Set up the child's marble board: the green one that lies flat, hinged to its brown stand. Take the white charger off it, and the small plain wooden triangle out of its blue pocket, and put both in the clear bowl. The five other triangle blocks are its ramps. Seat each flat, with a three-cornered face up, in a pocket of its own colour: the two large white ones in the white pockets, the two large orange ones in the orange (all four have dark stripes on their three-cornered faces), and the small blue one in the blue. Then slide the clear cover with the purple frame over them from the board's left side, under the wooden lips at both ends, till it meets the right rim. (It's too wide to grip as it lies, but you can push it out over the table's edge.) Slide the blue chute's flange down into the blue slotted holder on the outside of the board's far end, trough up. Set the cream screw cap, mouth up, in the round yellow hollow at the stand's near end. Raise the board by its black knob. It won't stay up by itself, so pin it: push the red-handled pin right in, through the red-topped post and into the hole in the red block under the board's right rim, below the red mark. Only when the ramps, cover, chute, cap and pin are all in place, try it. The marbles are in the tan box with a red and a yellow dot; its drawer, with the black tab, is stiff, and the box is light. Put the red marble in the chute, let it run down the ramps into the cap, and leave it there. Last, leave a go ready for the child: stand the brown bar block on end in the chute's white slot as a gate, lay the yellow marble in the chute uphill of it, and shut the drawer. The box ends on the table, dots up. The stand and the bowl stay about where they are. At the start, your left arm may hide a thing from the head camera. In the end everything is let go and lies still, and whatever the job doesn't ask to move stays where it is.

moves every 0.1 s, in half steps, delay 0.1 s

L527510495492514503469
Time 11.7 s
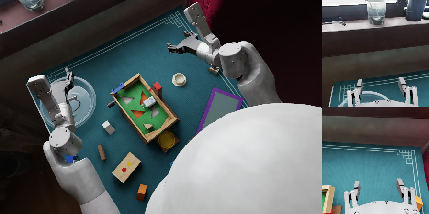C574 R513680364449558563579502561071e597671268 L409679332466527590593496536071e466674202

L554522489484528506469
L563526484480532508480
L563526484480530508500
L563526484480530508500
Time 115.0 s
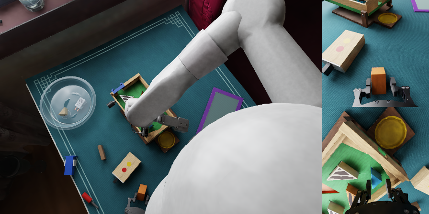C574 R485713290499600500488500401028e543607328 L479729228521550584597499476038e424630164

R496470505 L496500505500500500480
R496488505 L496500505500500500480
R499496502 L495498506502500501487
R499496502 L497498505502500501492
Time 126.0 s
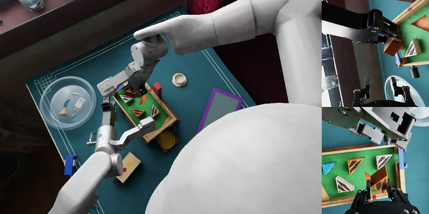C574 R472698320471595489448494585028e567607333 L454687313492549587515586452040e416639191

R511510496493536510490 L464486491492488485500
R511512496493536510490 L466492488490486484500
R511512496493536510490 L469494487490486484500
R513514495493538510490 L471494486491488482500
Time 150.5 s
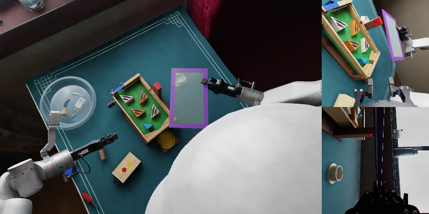C574 R535695329407509537492400505005e632617301 L460688279579541547550414490031e417630176

R441474484502488505496 L535502506496494471500
R453474491502492505496 L528504502495496478500
R453478491502492505496 L528504502495496478500
R444476488502488505496 L534502508495494473500
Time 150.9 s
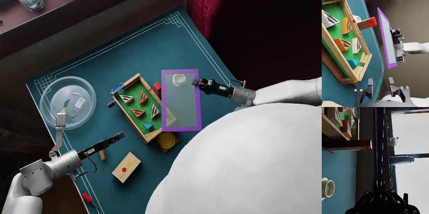C574 R526691326405507531494400504005e631619301 L465688280583528548536407494031e419636177

R453476491502492505496e497518496 L528506502496496480500
R459484493503494504496e495520496 L523504502496498480500
R461498483501492503496 L527502504495496478500
R462494486500492504496 L527502504496496480500
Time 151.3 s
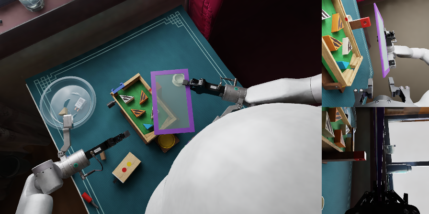C574 R516688324403504525496400502005e630622302 L471688282585516550520402497031e422641179

R475492497 L517504502497498488500
R479496497501496503496 L515502501499498488500
R478498496 L515502501499498488500e502504505
R479498498501498503496 L515504501496498489500e499504506
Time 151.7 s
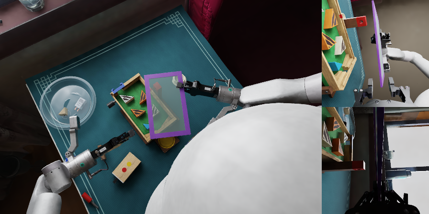C574 R512688322402503521498400502005e628625302 L475688282585508552510400499031e424644179

R481498497501496503496 L510502503498498490500
R483500498 L509500504500498491500
R483498498502498501496 L510500503499498493500
R483498498503498504496 L511500501497498492500
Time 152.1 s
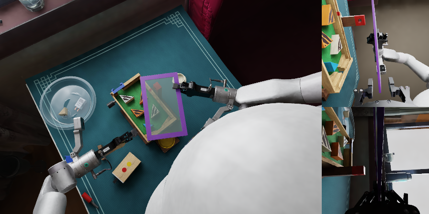C574 R508688321402502519498400501005e627628303 L477688283585502553503400500031e425646180

R488498501 L509502500498498495500
R493498501 L504504500
R497496501
R497496501
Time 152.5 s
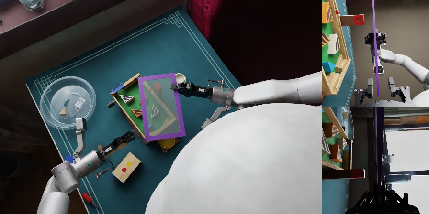C574 R507688321402501518500400501005e626629303 L479688283584500554500400501031e426647180

R497496501
R497496501
R497496501
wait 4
L514504512
L526506519
L523500518
L517498515
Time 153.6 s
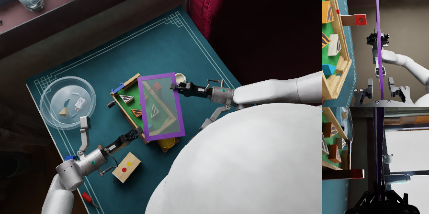C574 R506688321402500518500400500005e626629303 L482690285584501554500400501031e427649181

L518496513
L518494513
L512494508
L510496507
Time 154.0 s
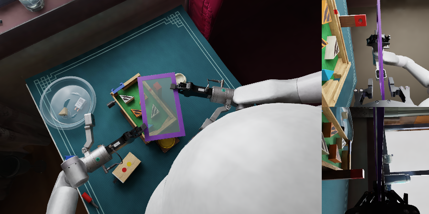C574 R506688321402500518500400500005e626629303 L485690287584501554500400501031e428651183

L512498508
L513496509
L513494511
L511494510
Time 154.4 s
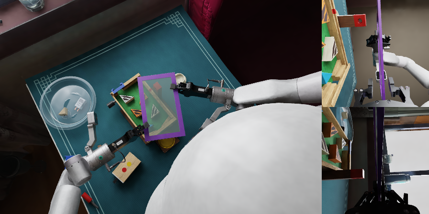C574 R506688321402500518500400500005e626629303 L487690289584501554500400501031e429652183

L506496505501502498469
L502496501501502498469
L499498502500500500483
hold
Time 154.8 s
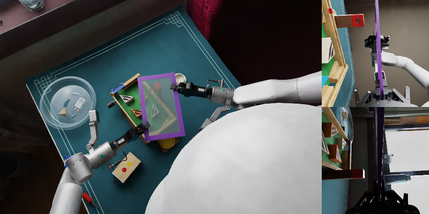C574 R506688321402500518500400500005e626629303 L489689290584499554499400501005e429653184

hold
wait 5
R500500500500498500528
R500500500500498500528
R502502501501500498522
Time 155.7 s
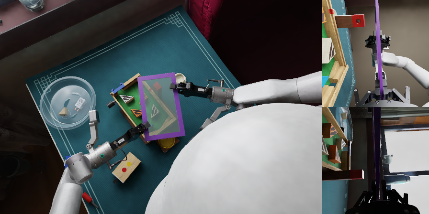C574 R506688321402500518500400500018e626629303 L489689290584500554499400501005e429653184

R504506502499502497506
R504506502
R504508502
R504508502
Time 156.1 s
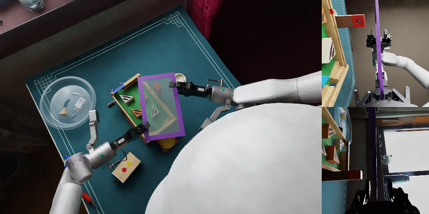C574 R506687321402499518501400500032e626629303 L489689290584500554499400501005e429653184

R504508502
R504508502
R504508502
R519506498
R534506494
R542506492499500497526
R541504489499498497526
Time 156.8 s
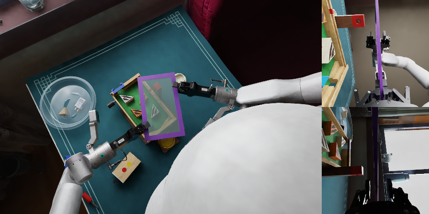C574 R510687321402500519500400500036e627627303 L489689290584500554499400501005e429652184

R538510494500496491517 L474500485501490503496
R534516499501492485500 L447498472501478503496
R528512502501492485500 L447500467499480502496
R514514513502490477500 L462506473497486501496
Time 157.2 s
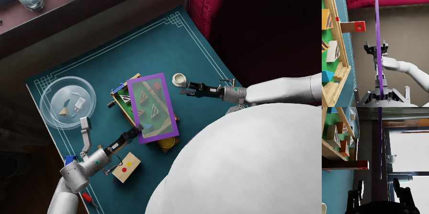C574 R517690320401507515493400500058e630621302 L481689287579501562501400500005e428648178

R502520519502486468500 L468510480500486500496
R498514528504486469500 L469514481500486500496
R498512528506486470500 L468516480497488501496
R498514528504486469500 L465516481499488502496
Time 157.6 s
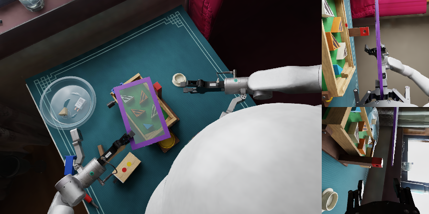C574 R519695323405530505470405498058e631615302 L474691282572501569501400500005e427644173

R496514527504486469500 L465516481499486502496
R495512529504484469500 L468518480497486501496
R493512528504484469500 L468518480500486500496
R491512531506486470500 L467518482500488500496
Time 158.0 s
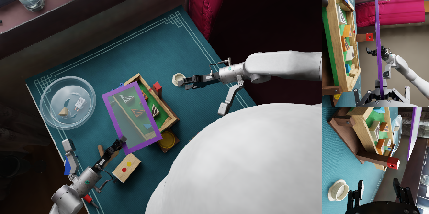C574 R519700327415553495447415492058e630614304 L467693279565502576502400500005e427640169

R491512527503486470500 L468520480497488501496
R491512527503484470500 L467520482499486502496
R490514529504484469500 L469522481499488502496
R488514530503486470500 L470522483500488500496
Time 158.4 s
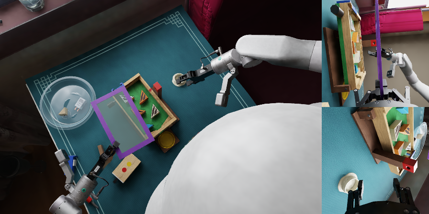C574 R520705332432573488429431484058e626618308 L460697275558502582503400501005e428639167

R487512527503484470500 L468522484500488500496
R487512527503484470500 L474526485498490499496
R487512527503484470500 L479526488499490502496
R489516526504484469500 L482526491499492502496
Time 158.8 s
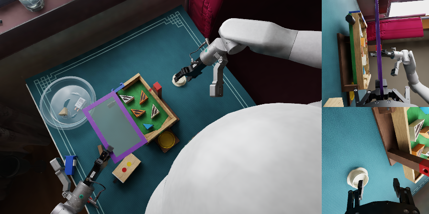C574 R520709337454587482417451475058e616623315 L454702272551502586503400501005e429639166

R488516525504484469500 L485528490500492500496
R486516524503484470500e425524535 L487528494500494500496
R488516525503484470500e419518534 L492526494498496499496
R487508514502490483500 L494514499
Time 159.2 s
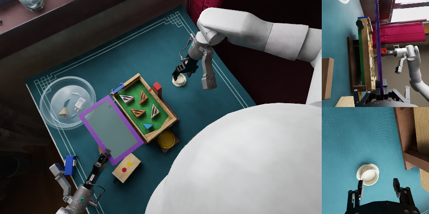C574 R520714341479596480411473464058e603628322 L451707270547503588504400501005e431642166

R489506513501492485500 L499512502e513514502
R499512515502490479500 L501512503e514518503
R492510516503490481500 L499512502
R491504509501494489500e463472522 L500508500
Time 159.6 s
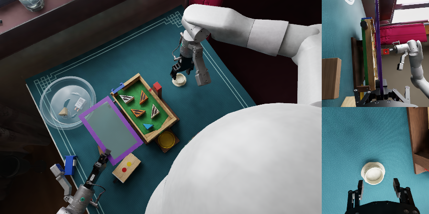C574 R519716345495598480410487457058e591628327 L451710270546503589503400502005e433645166

R496504509501494489500e463466522 L502506501
R501502521505494485500 L502508501
R495504515503492486500 L501510503
R495508511501492485500 L501508503
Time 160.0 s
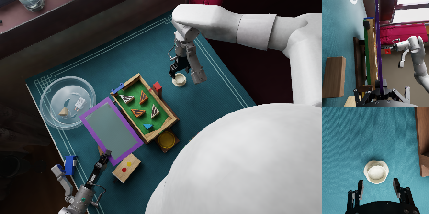C574 R519717346504598481411495454058e584625329 L451712270546503589503400502005e434646167

R496506509501494489500e455472514 L503506504
R496502505e477470511 L502504501
R500492513
R499496506
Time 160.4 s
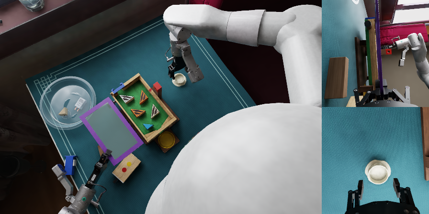C574 R518719347510598481413500451058e578622331 L451713270546503589503400502005e435647167

hold
hold
L506500505
L511500510499500497496
L509498509
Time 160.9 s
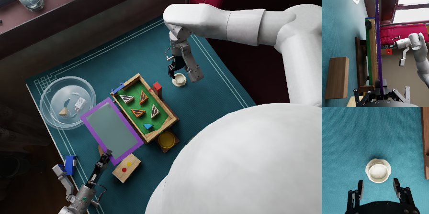C574 R518718347510598481413500451058e578622331 L451713270546503589503400502005e435647168

L507498508
L511500510
L511498510
L511498510
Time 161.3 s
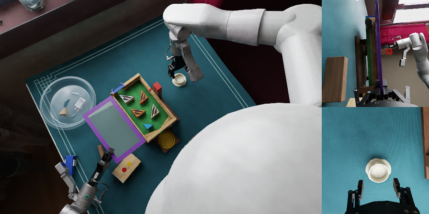C574 R518718347511598481413500451058e577621331 L453713272546503589502400502005e435648168

L511500510
L511500510
L511500510
L513500511
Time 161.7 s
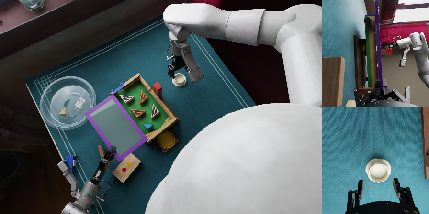C574 R518718347511598481413500451058e577621331 L455713274546503589502400502005e436649168

L511500510
L512500508501500498496
L513502509
L512502508
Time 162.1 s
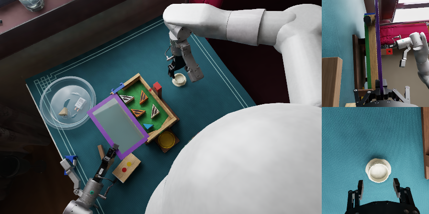C574 R518718347511598481413500451058e577621331 L457713275546502589501400502005e437650169

L509502509
L511500510
L511500510501500498496
L512502508
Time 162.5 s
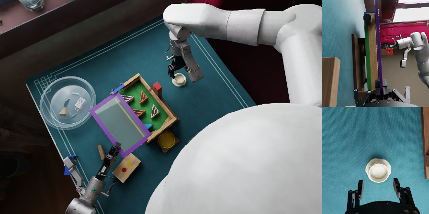C574 R518718347511598481413500451058e577621331 L459714277546502589501400502005e438651169

L513502509
L512502508
L511500510
L513500511503500499496
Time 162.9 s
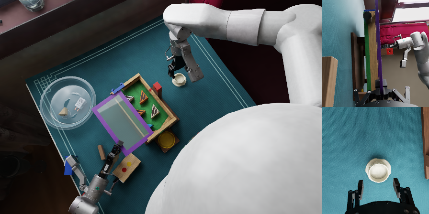C574 R518718347511598481413500451058e577621331 L461714279546501589500400501005e439652170

L512502508
L510502507
L509500509
L511500510
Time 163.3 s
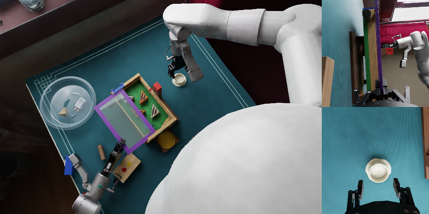C574 R518718347511598481413500451058e577621331 L463714280546500589500400500005e440654171

L512500508
L513500509
L512500508
L512498508
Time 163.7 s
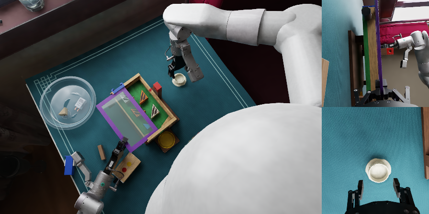C574 R518718347511598481413500451058e577621331 L466714282546500589500400500005e441655171

L511498510
L512500508
L512500508
L513500511
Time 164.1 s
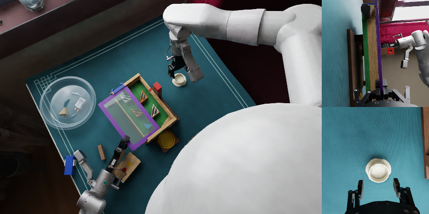C574 R518718347511598481413500451058e577621331 L468714283546500589500400500005e441656172

L511500510
L512498508
L513500509
L512500508
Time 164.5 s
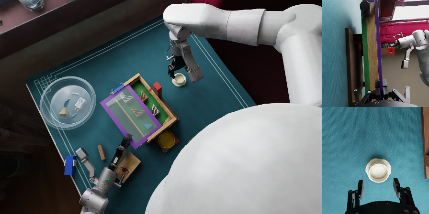C574 R518718347511598481413500451058e577621331 L470714285546500589500400500005e442656172

L512500508
L511500510
L512500508
L512500508e513508500
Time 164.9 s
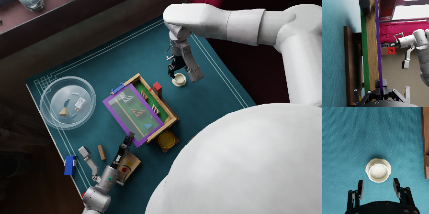C574 R518718347511598481413500451058e577621331 L472714287546500589500400500005e443657173

L513500509e515508501
L510500507
L505500503
hold
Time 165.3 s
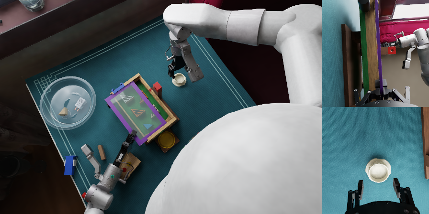C574 R518718347511598481413500451058e577621331 L474714288546500589500400500005e445659173

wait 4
L500500500500500500516
L500500500500500500516
L500500500500500500512
hold
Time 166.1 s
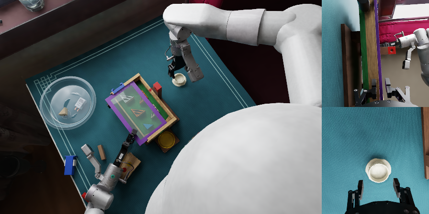C574 R518718347511598481413500451058e577621331 L474714288546500589500400500018e445659173

hold
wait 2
L482500496
L462502490
L450504489
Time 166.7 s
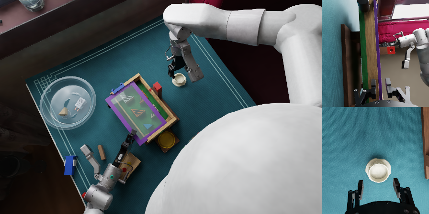C574 R518718347511598481413500451058e577621331 L472714287546500589499400500019e444658173

L451502491
L461484507
L469468523
L492474525
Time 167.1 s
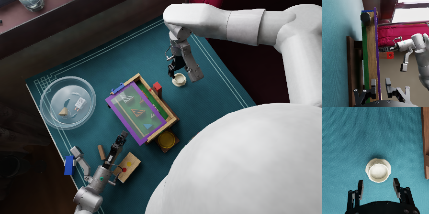C574 R518718347511598481413500451058e577621331 L464712287546500589500400501019e441656173

L511492519
L519498516
L521500517
L519500516
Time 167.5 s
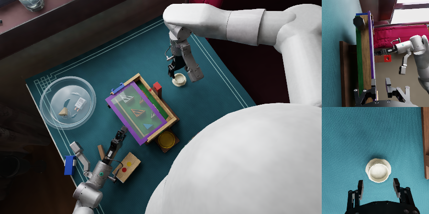C574 R518718347511598481413500451058e577621331 L465711291546500589500400500019e442657174

L518498513
L514498512
L513498511
L513500511
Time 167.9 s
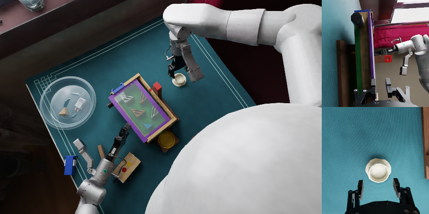C574 R518718347511598481413500451058e577621331 L468710293546500589500400500019e443658175

L515500510
L512500508
L507498504
hold
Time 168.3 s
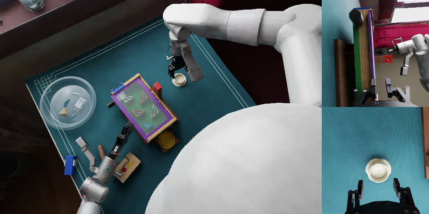C574 R518718347511598481413500451058e577621331 L470710295546500589500400500019e444659175

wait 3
L502502501
L503500504
L503500504
L505500504
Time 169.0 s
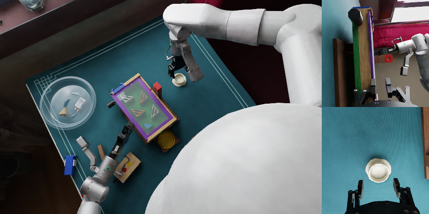C574 R518718347511598481413500451058e577621331 L470710295546500589500400500019e444659176

L504500502
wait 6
L500500500
hold
hold
hold
R498516495 L489500490
R498532490 L476500481
R503542484 L469478478
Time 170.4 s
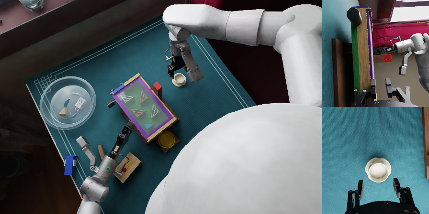C574 R518720348510598482413500451058e577622331 L470710294547499588499400500019e443659175

R505544485e489504499 L467456482
R504528491e490494502 L481466489
R504512500 L492490494
R499510502 L495500497
